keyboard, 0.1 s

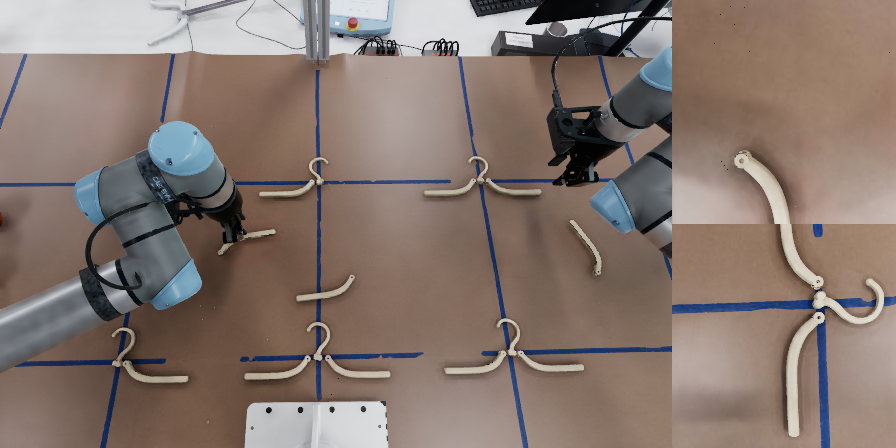R 496 693 389, 0 100 0, 1 0 100, 45. L -191 753 283, 5 100 1, -15 0 99, 32. Camera 798, 2 93 36, 100 -2 0

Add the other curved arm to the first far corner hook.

R> x1 L> d1 s1 x1
